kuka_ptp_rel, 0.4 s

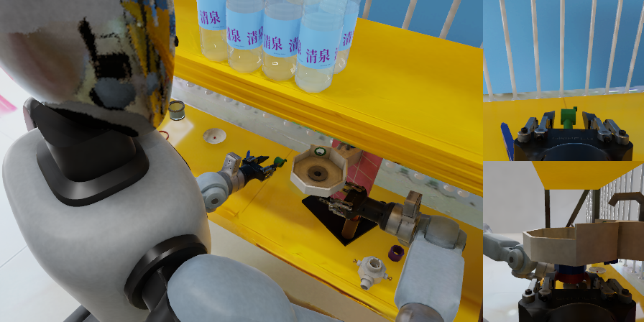R joints -9 61 -29 55 50 14 -84, 468 20 196, -29 95 -10, 96 30 0, 44. L joints 69 -71 -14 -99 -24 9 -30, 538 265 49, 92 18 -33, 19 -98 -1, 43. Camera -61 -361 924, 42 56 -71, 80 -60 0

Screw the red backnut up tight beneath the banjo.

R: GRIP(65.6)
L: PTP_REL {A1 -0.03, A2 0.14, A3 0.11, A4 0.00, A5 -0.17, A6 -0.06, A7 -0.12}
L: GRIP(43.9)
